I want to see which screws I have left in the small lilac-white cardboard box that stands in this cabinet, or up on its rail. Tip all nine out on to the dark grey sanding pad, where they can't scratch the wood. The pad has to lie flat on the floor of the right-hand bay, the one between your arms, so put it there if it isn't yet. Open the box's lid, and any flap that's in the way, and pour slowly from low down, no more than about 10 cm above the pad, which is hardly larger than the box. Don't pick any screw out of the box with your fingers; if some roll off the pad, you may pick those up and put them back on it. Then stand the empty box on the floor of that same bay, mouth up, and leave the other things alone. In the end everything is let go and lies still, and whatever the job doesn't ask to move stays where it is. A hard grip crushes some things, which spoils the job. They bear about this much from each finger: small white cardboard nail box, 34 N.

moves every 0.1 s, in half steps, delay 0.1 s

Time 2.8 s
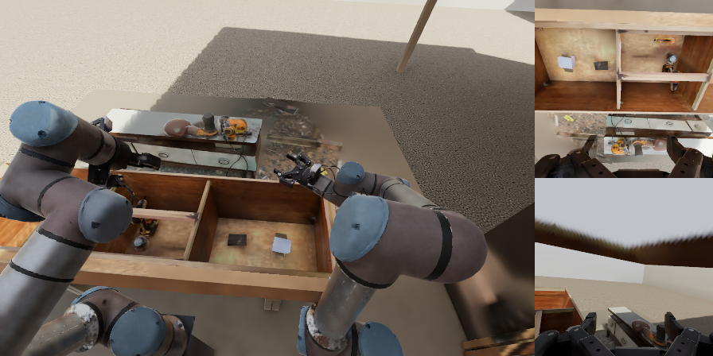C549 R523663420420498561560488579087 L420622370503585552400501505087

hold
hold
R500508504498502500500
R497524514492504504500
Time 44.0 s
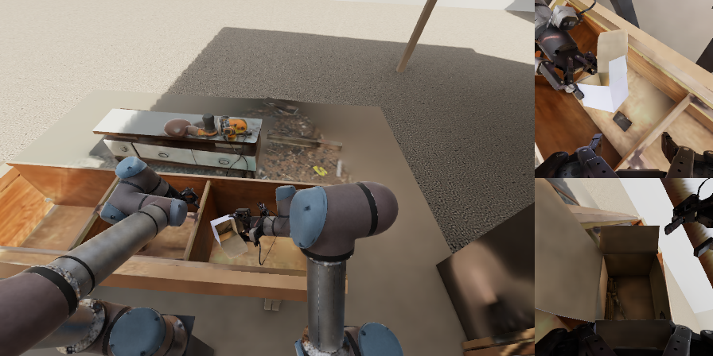C549 R473720378413542527479420557077 L437696375536593508428533439077

L494498504
L496500502
hold
hold
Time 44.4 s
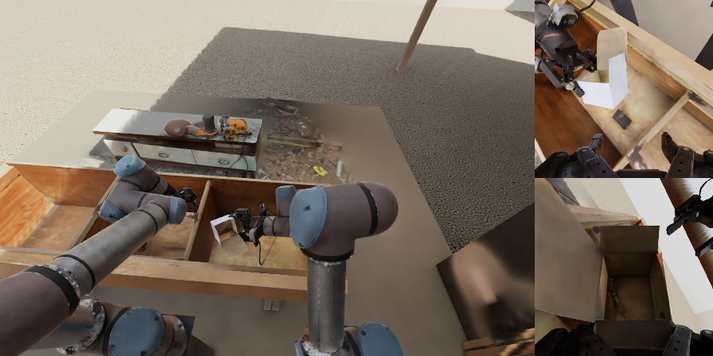C549 R473720378413542527479420557077 L435695376535593509428533439077

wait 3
R500504504502500498500
R497514518506498492500
R492530538517496487500
R485552563527494477500
R480574589537492468500
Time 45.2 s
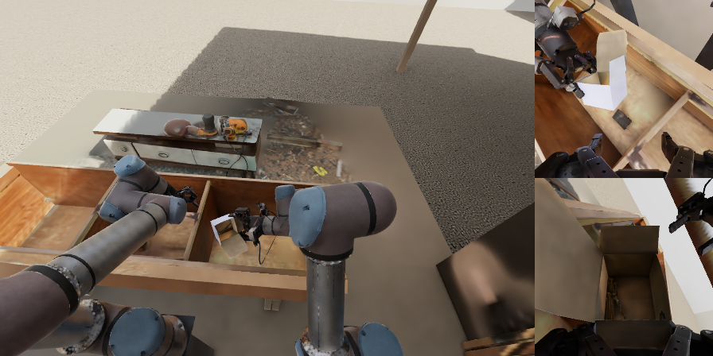C549 R473721380414544528476419554077 L435696376535593509428533439077

R473596611548488458500
R468616629556486450500
R464634643565482441500
R459648650571478433500
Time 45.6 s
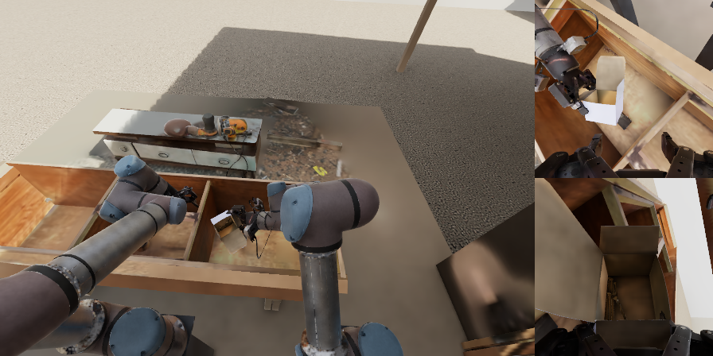C549 R469734395422552534458416534077 L435696376535593509428533439077

R457660652573474427500
R455668650576470421500
R454672642576468417500
R454672632574464413500
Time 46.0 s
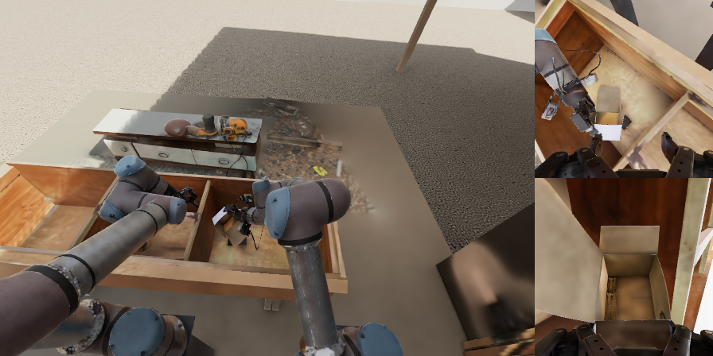C549 R465750411434561543435424507077 L435696376535593509428533439077

R457670618570464411500
R459664602566464411500
R464656586560464413500
R467644571554466416500
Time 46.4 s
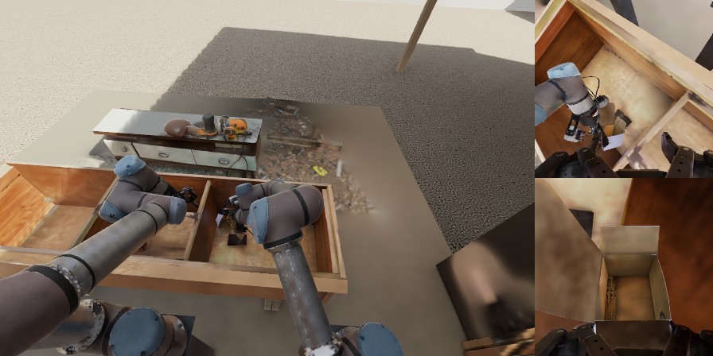C549 R459771426450568554414455477077 L435696376535593509428533439077

R472630555548468422500
R476614541541472428500
R483596529535476437500
R487576519526480449500
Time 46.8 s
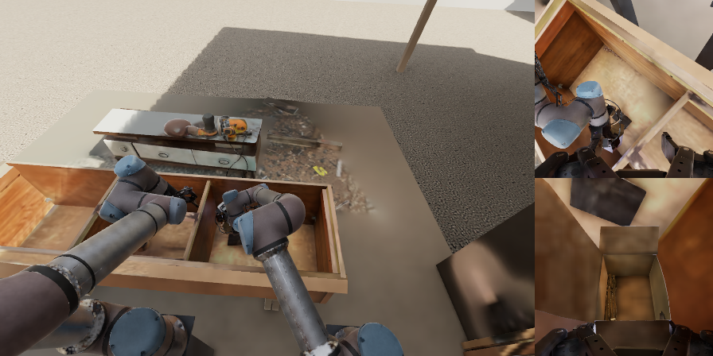C549 R455788434467569564410496458077 L435696376535593509428533439077

R491556512518486463500
R496536506511492476500
R498522504507496486500
R498512502502498492500
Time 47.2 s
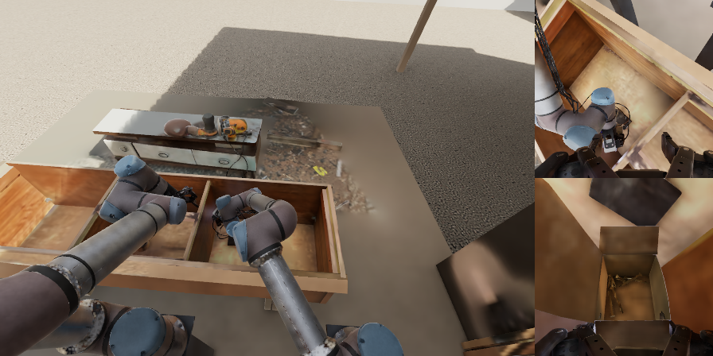C549 R454794436473569568413512453077 L435696376535593509428533439077

R500508500
R500506500
R500504498
hold
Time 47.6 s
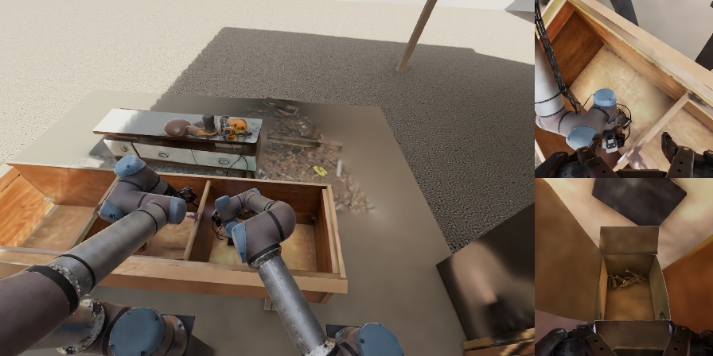C549 R454795436474569568413514453077 L435696376535593509428533439077

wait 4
R502502500502500504500
R504506500504502506500
R510514500507506512500
R516516503511510517500
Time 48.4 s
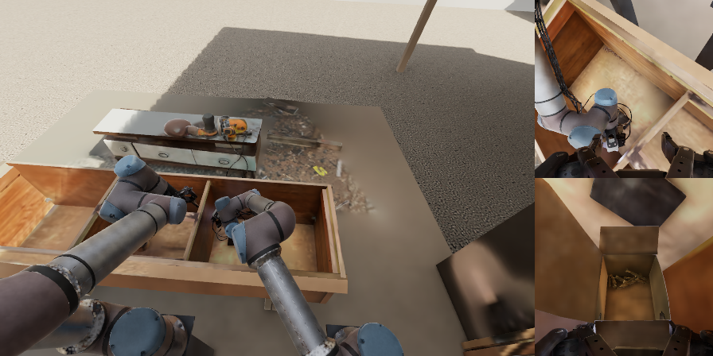C549 R454796435474568568413514453077 L435696376535593509428533439077

R522516503517512521500
R526516501521514525500
R532514499523516525500
R534512496527518527500
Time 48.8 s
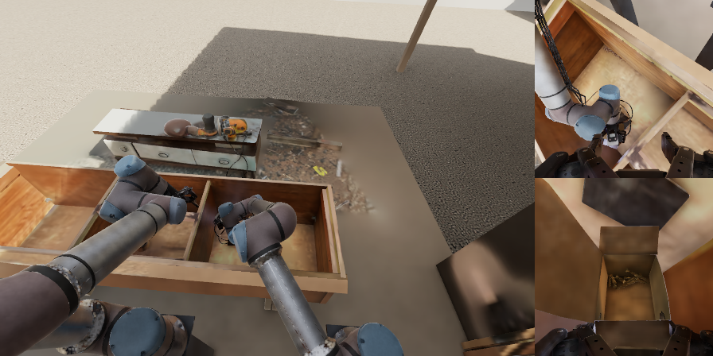C549 R457799435472562573410509457077 L435696376535593509428533439077

R534506494529518527500
R534502490529518527500
R533492487531518523500
R529484485531516521500
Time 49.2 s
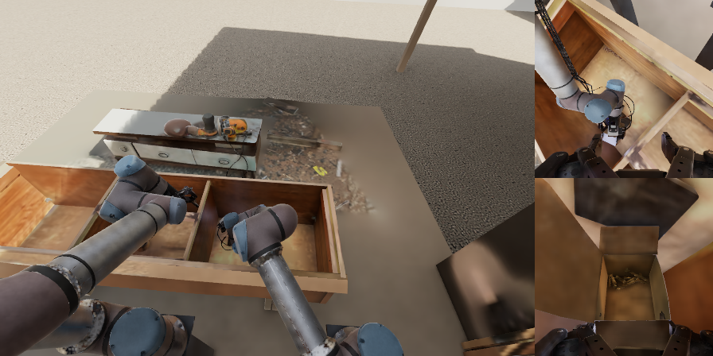C549 R461801434472549582406503466077 L435696376535593509428533439077

R523478483529514517500
R517474485527510513500
R513474485524506511500
R509476486522504509500
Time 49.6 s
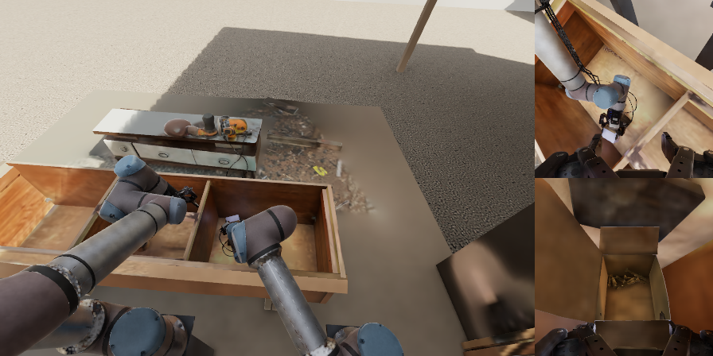C549 R464800432473538588404500471077 L435696376535593509428533439077

R505476486520502507500
R505478486520502507500
R503480488518500505500
R503482488518500505500
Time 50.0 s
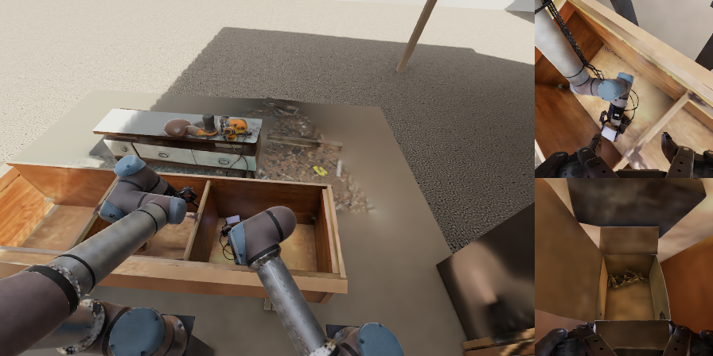C549 R465798430473530592404500472077 L435696376535593509428533439077

R505486488516500505500
R505488486514500505500
R505492486514500505500
R505492486514500505500
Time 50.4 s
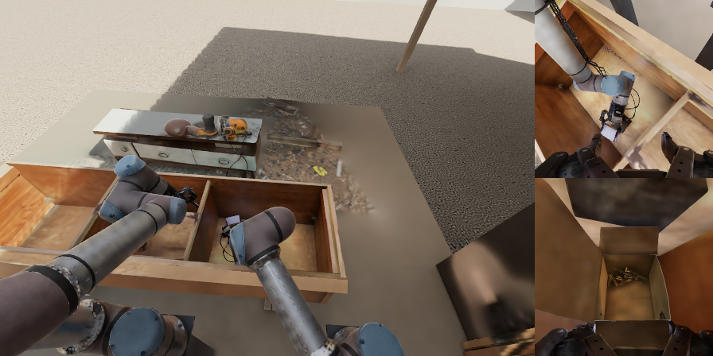C549 R465796429473523593404500472077 L435696376535593509428533439077

R505492486514500505500
R505492486514498505500
R503492486514498505500
R503492486514496505500
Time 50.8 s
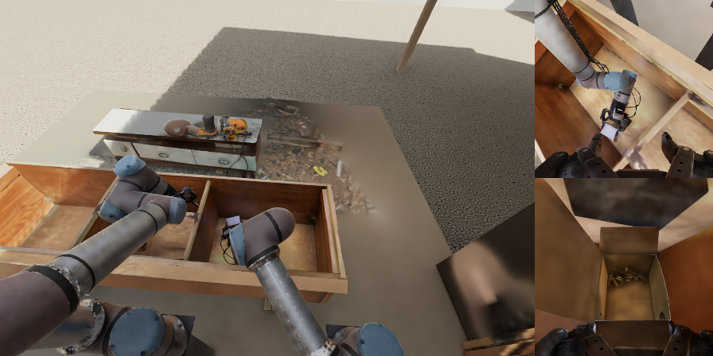C549 R465795427472517595404499472077 L435696376535593509428533439077

R503492484514494503500
R503492484514494503500
R503492486514494503500
R503492488512494505500
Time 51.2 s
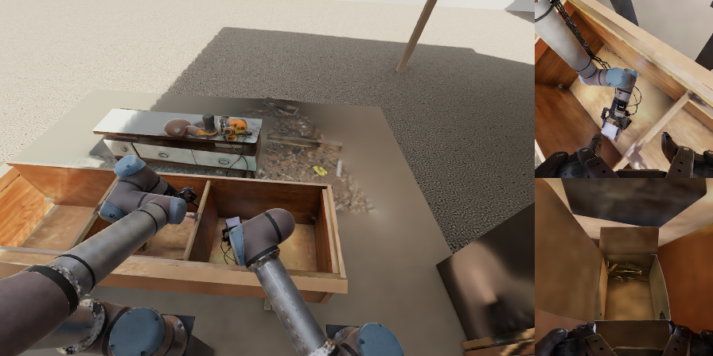C549 R465794425470511595405500470077 L435696376535593509428533439077

R503494488512492505500
R503494488512492505500
R503494488514492505500
R503494488514492505500
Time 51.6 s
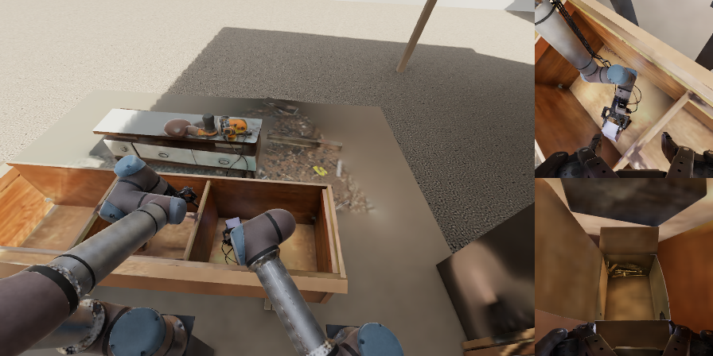C549 R465793424467506594406500467077 L435696376535593509428533439077

R503494488514490505500
R503494488514490505500
R503494488512490505500
R505494488512490505500
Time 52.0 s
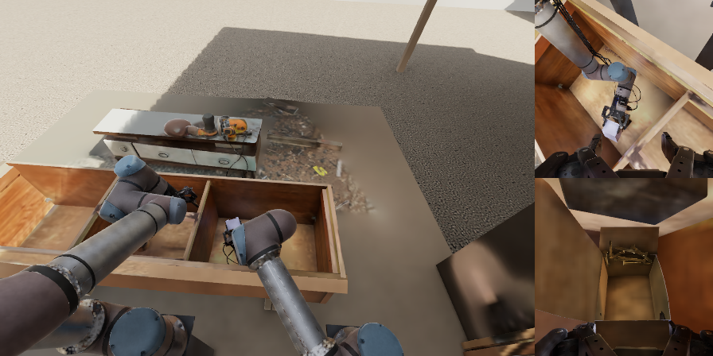C549 R465792423463499593407500463077 L435696376535593509428533439077

R505494488514490507500
R505494488514490507500
R505490488514490507500
R505488488516490507500
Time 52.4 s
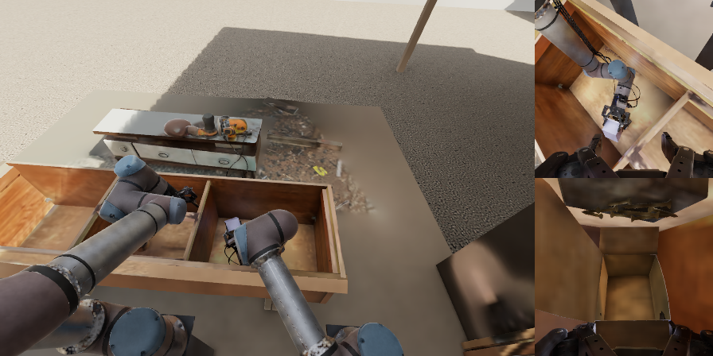C549 R465791421459494591409500459077 L435696376535593509428533439077

R505484486516490507500
R507482486516490509500
R507478486516490509500
R507478486516490509500
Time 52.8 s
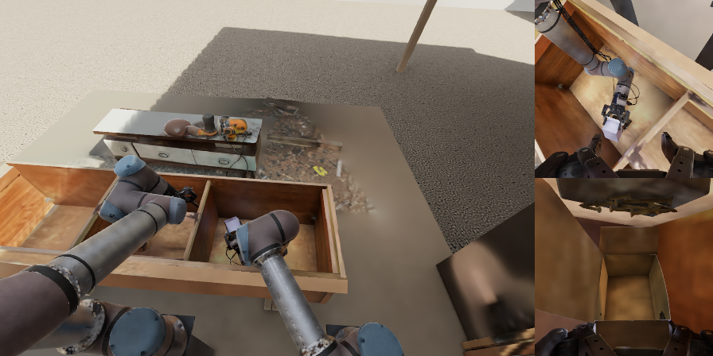C549 R466790419455486588411500455077 L435696376535593509428533439077

R505480488514490507500
R504482490512492507500
R504488494508494504500
R504492496504496502500
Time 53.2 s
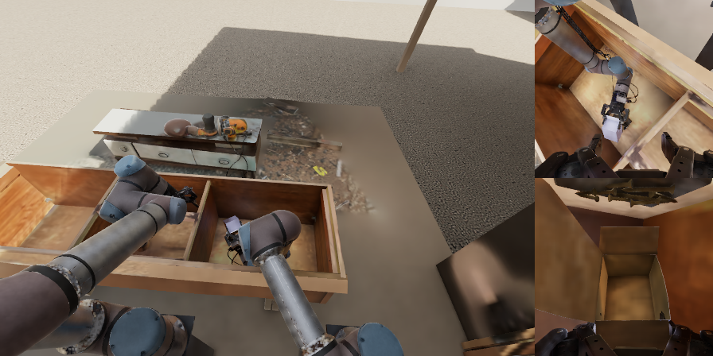C549 R466787418452479585413500451077 L435696376535593509428533439077

R504496498
hold
hold
hold
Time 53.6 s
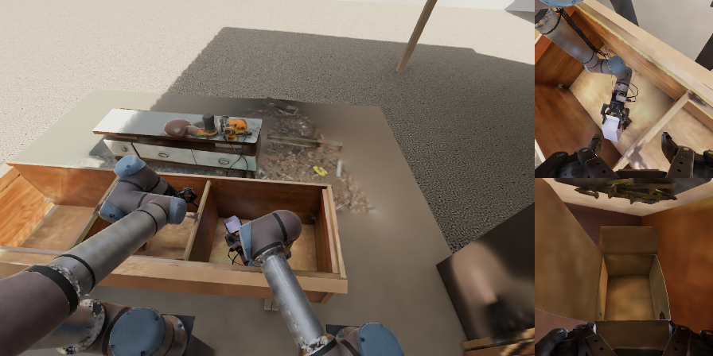C549 R466787418451479585413500450077 L435696376535593509428533439077

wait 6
R496492506498498502500
R493474516486490505500
R491450524467480511500
R495422526447468520500
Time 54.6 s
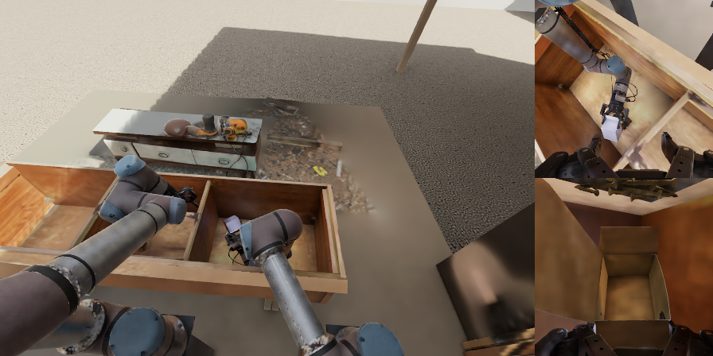C549 R466785418450480584414498449077 L435696376535593509428533439077

R503396516427460527500
R516376497410456536500
R527362467400458540500
R537360442398462542500
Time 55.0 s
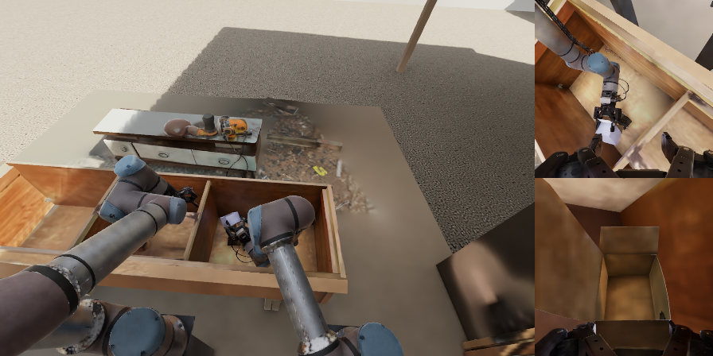C549 R466774421439496579424475440077 L435696376535593509428533439077

R539372426406468538500
R533398429425478531500
R524430447449486522500
R514458465469492513500
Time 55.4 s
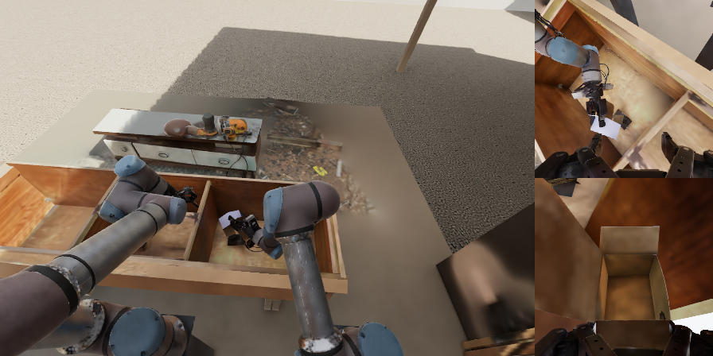C549 R471758413427516566440439448077 L435696376535593509428533439077

R507478480484496507500
R504490490492498504500
R502496496
hold
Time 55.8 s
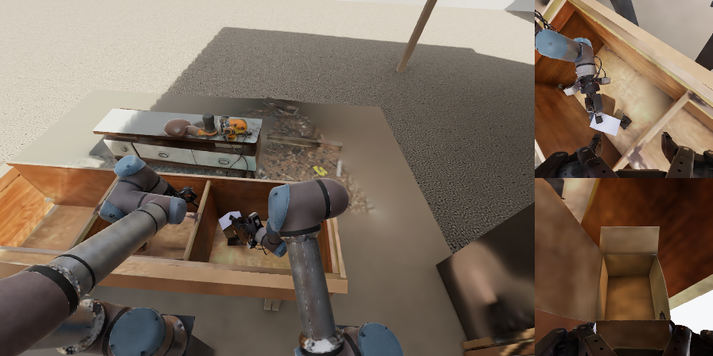C549 R472755411425518564443434451077 L435696376535593509428533439077

hold
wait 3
R500508500496500500500
R500524498486502503500
R500550496468504507500
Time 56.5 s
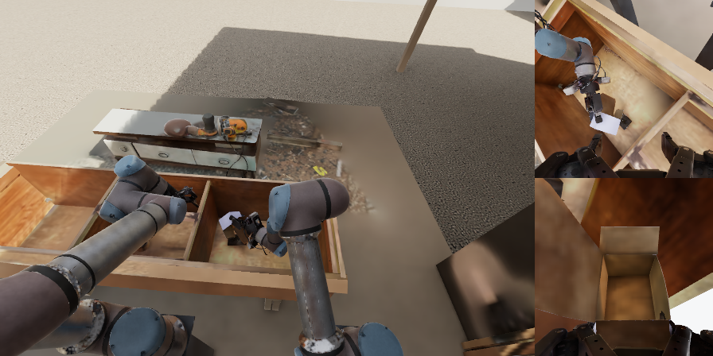C549 R472755411425518564443433452077 L435696376535593509428533439077

R502582492447508512500
R505614484425512517500
R507640476407518522500
R512660464389526523500
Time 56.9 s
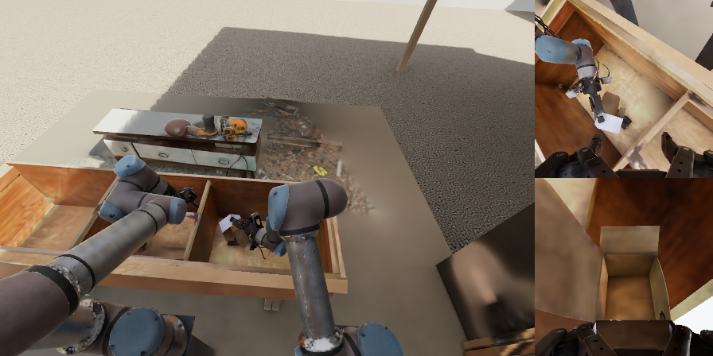C549 R472763410426527561445423468077 L435696376535593509428533439077

R516674451375534524500
R521680437365540524500
R524678421359548522500
R526672409355554520500
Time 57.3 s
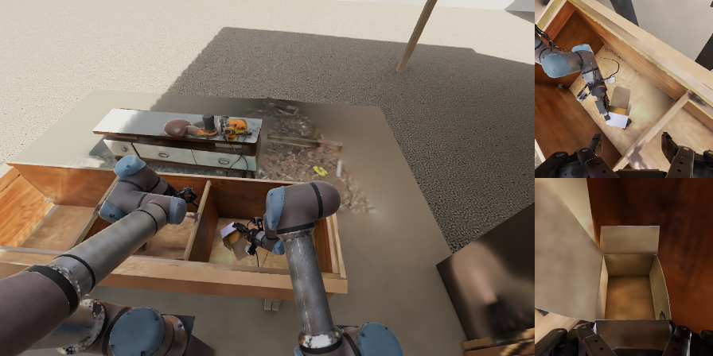C549 R474783405429548551453413516077 L435696376535593509428533439077

R528658399355560516500
R531642393359564510500
R531622391366564504500
R531602393376562498500
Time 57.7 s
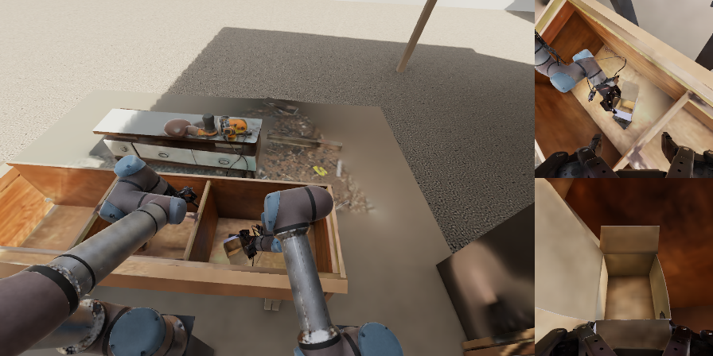C549 R477802394435569531469438572077 L435696376535593509428533439077

R528582399388558495500
R526564411404552494500
R521548427422542493500
R516534447442532493500
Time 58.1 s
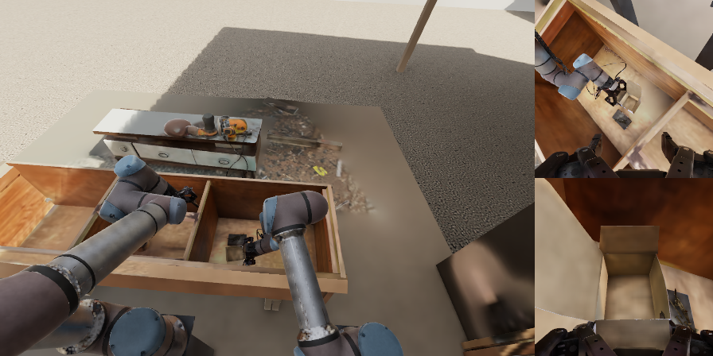C549 R480813382441580510490480598077 L435696376535593509428533439077

R510522464462520494500
R505514478478512497500
R503508488488506497500
R502506492
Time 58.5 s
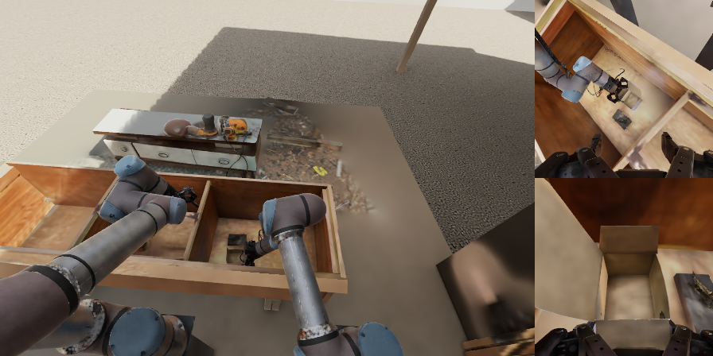C549 R482815377443582501500499600077 L435696376535593509428533439077

R500504496
R500504496
R500504498
R500504498
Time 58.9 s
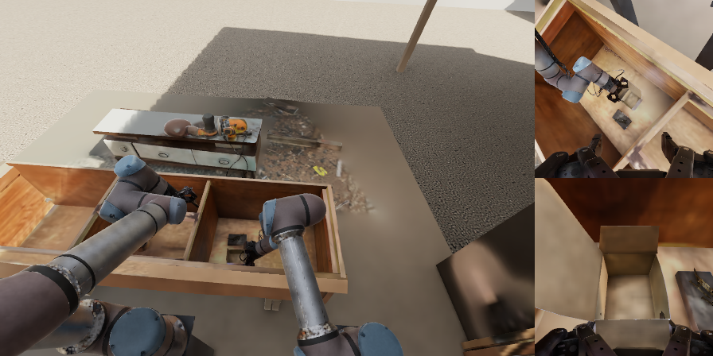C549 R482816377443582500501501600077 L435696376535593509428533439077

hold
hold
hold
hold
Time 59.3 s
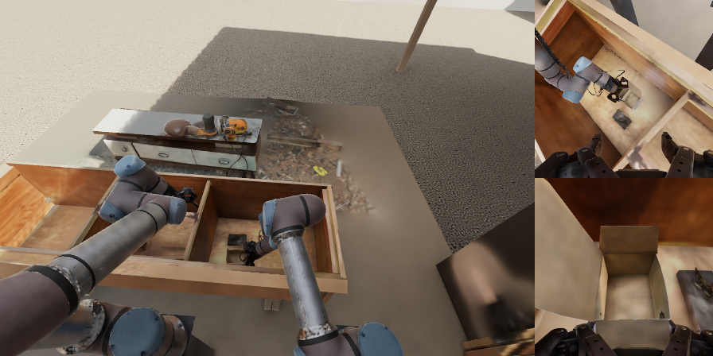C549 R482816376444583500501501600077 L435696376535593509428533439077

hold
R500516502
R500550502
R500568500
R500560500
R500544500
R500526500
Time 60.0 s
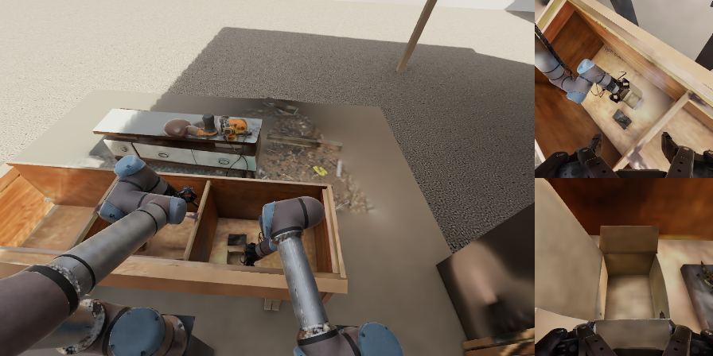C549 R482823376444583500501501600077 L435696376535593509428533439077

R500512500
R500506500
hold
hold
